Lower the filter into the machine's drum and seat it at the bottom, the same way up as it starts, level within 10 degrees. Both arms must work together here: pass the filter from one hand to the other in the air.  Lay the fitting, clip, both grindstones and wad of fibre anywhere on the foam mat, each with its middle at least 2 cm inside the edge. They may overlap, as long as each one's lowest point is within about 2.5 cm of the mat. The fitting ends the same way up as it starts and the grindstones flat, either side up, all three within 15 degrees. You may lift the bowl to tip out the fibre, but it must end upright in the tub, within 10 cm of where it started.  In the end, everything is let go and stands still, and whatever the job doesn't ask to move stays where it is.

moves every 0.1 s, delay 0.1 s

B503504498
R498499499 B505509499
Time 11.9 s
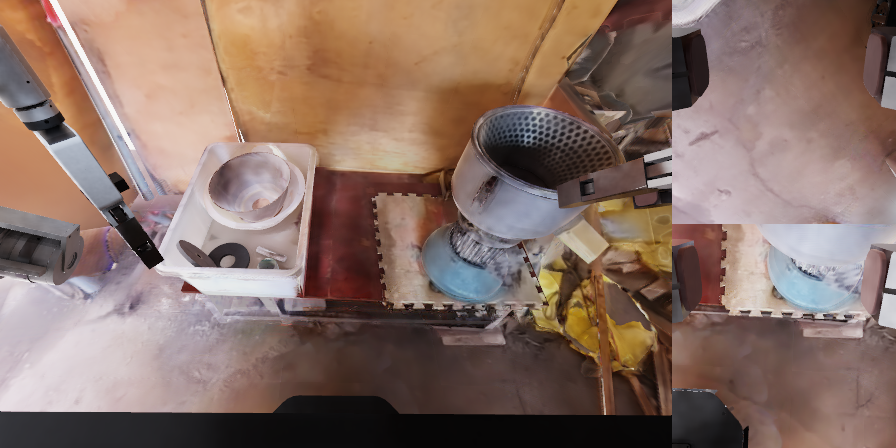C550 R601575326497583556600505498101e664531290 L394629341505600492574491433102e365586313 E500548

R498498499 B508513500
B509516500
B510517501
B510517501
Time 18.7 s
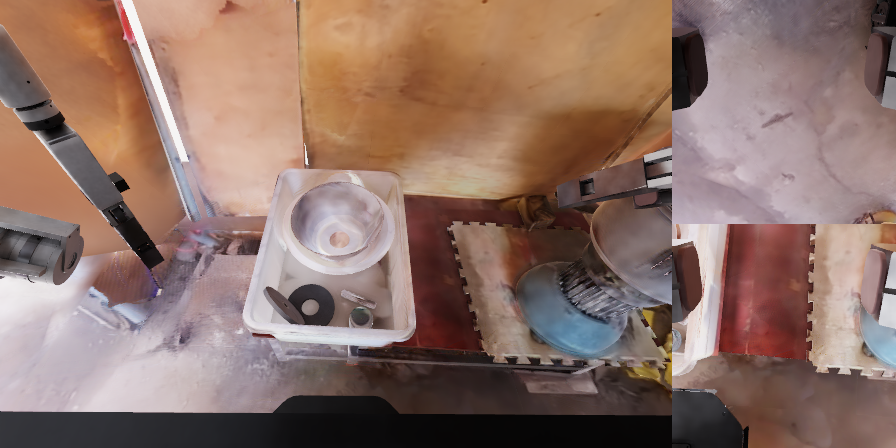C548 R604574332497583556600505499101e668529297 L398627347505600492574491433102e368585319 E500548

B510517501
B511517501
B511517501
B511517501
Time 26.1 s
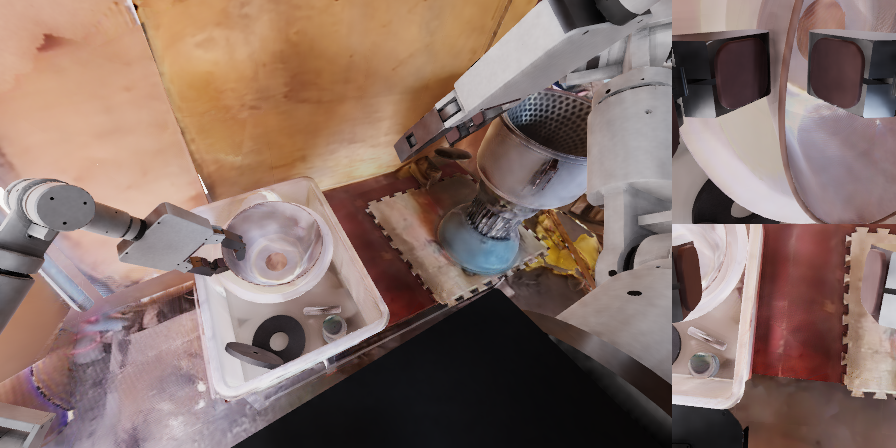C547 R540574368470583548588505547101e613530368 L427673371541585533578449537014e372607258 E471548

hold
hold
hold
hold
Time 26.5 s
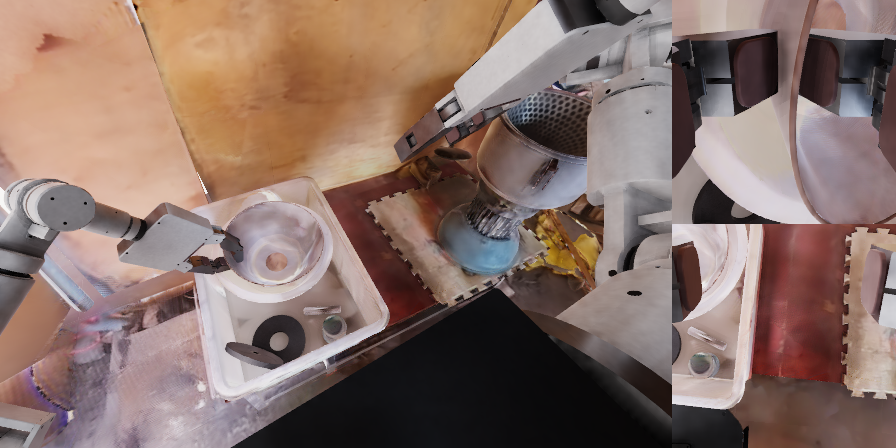C547 R540574368470583548588505547101e613530368 L427673371541585533578449537015e372606259 E471548

L500494500
L500488500
L500486500
L500485501
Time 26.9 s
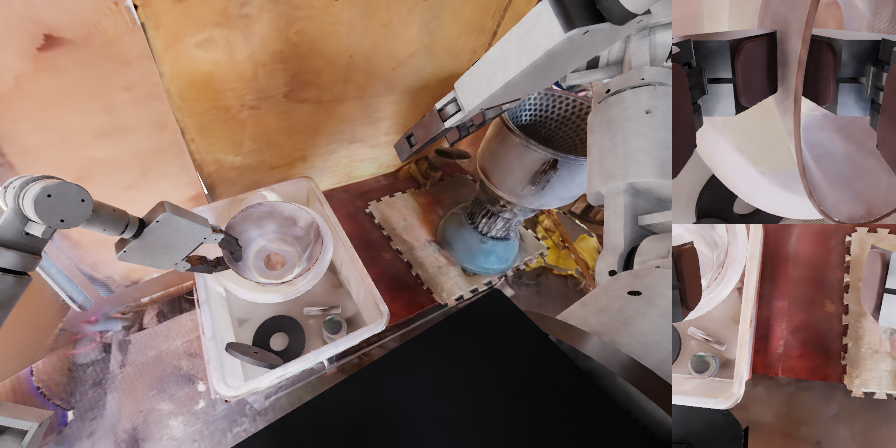C547 R540574368470583548588505547101e613530368 L427671371540586533578449537015e372605259 E471548

L500486501
L500485500
L500485500e493489503
L500486501e492489503
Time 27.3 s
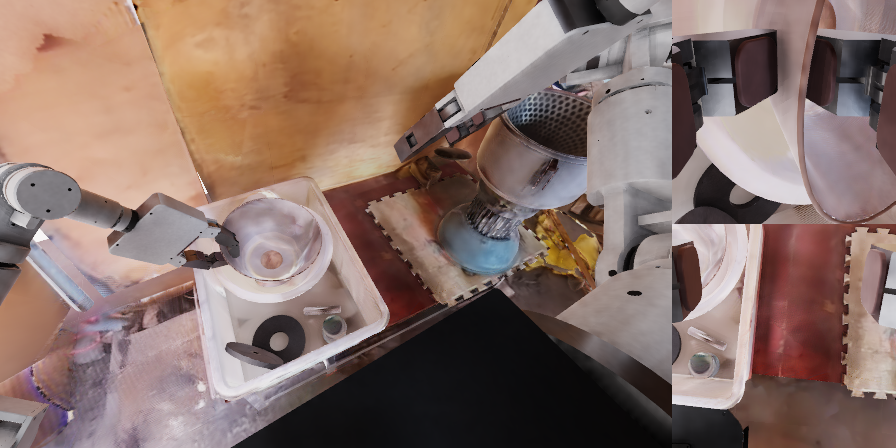C547 R540574368470583548588505547101e613530368 L427665370540586532578450537015e371603260 E471548

L499486501
L500485501
L500485501
L500485501
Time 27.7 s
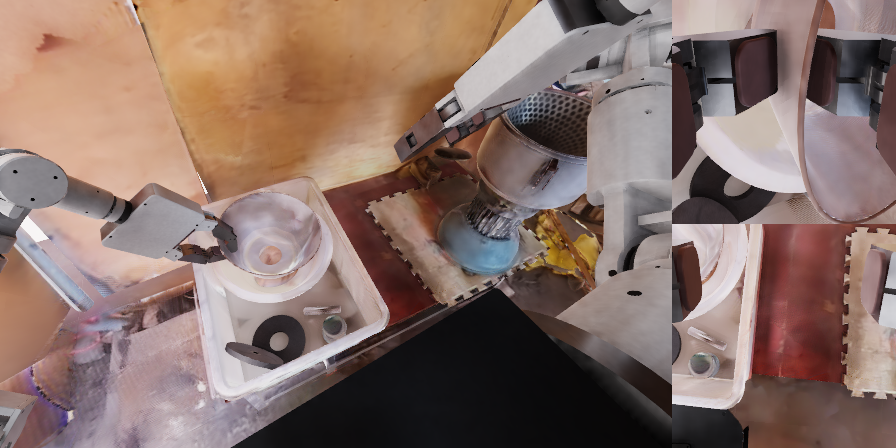C547 R540574368470583548588505547101e613530368 L426659371540586532578450537015e369599262 E471548

L500486500
L500486500
L500485501
L500491501
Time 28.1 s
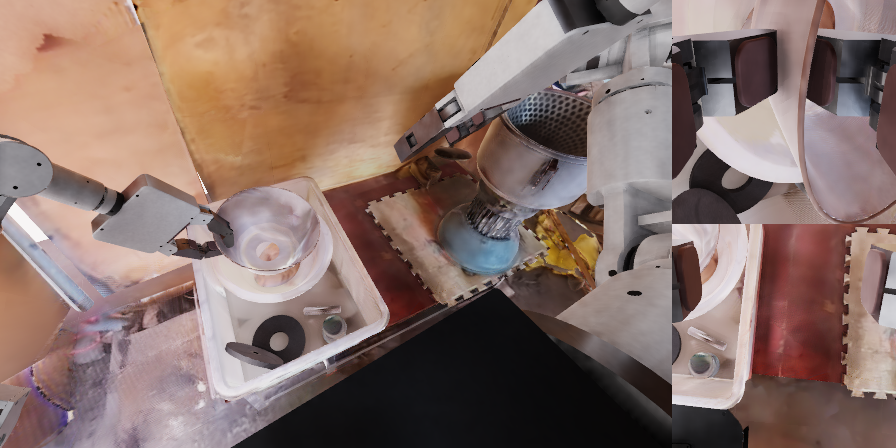C547 R540574368470583548588505547101e613530368 L425653371540586533578450537015e368596263 E471548

L501497501e496496500
Le496497499
hold
hold
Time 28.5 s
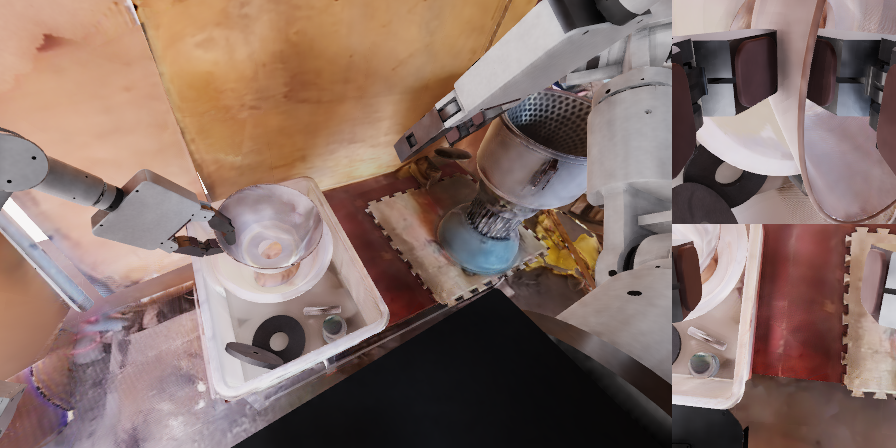C547 R540574368470583548588505547101e613530368 L427651370541586532578449536015e368594263 E471548

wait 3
L502491500500499499500e498496501
L507469501500497496500e495486503
L514442500499494493500e492473507
L518422496499492492500e490462508
